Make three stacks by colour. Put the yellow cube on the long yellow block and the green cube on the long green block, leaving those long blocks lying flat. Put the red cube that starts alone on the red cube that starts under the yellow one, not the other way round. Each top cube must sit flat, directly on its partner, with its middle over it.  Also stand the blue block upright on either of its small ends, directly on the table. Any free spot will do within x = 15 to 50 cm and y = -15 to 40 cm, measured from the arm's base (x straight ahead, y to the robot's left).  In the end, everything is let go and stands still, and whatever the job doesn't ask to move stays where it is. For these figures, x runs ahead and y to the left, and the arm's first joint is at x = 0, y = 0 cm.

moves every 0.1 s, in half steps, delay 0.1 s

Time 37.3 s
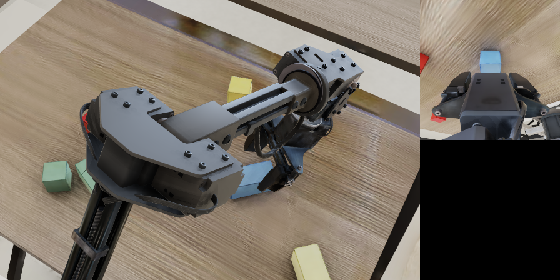C555 R517637337456589490477499597051

R498520496500492498500
R496520496498492500500
R496520498498494498500
R498520498498494498500
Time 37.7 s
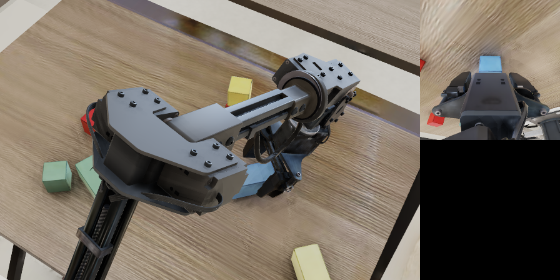C555 R517639336455589490475499597051

R498516496498494498500
R500510496498494498500
R500506496498494498500
R500506496
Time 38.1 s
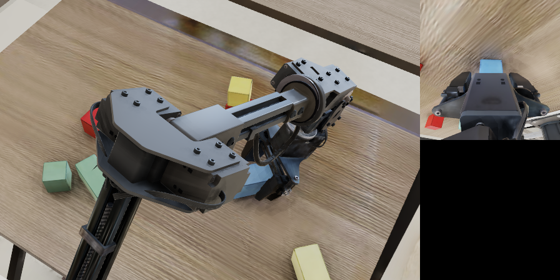C555 R517641336455589489474499597051

R500504498
R500504498
hold
hold
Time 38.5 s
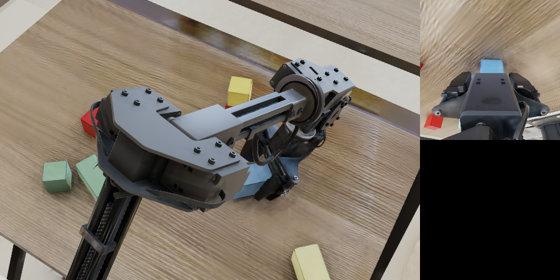C555 R516642337455589489473499596051

hold
hold
R502500498500500498465
R502500498500500498465
R500500498500500498478
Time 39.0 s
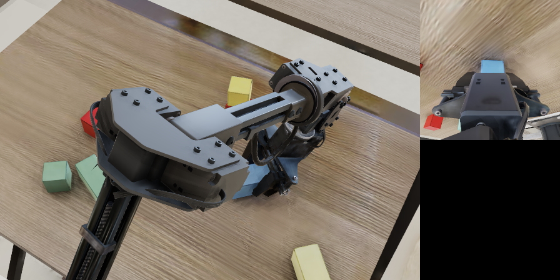C555 R516642337455589489473499596029

R502498498500500500488
R502500498498500500488
R500498500500500500488
R502458502
R502416506
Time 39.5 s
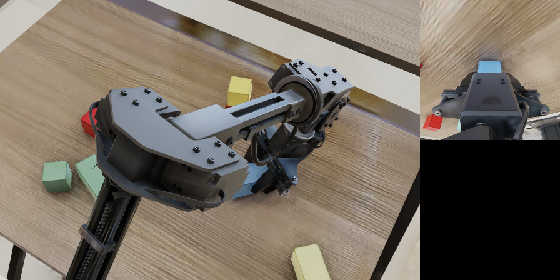C555 R516642336455589488472499596029

R501432508
R505466508506502494490
R500492502
hold
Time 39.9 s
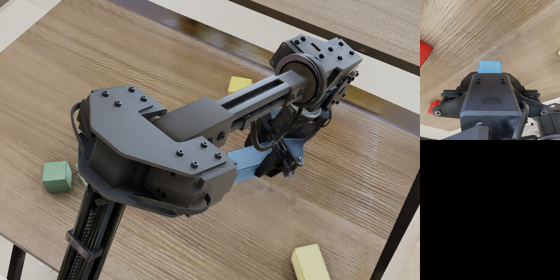C555 R516632337456589489471498596029

hold
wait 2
R500500500499506484490
R502502498499510468490
R498498498499510462490
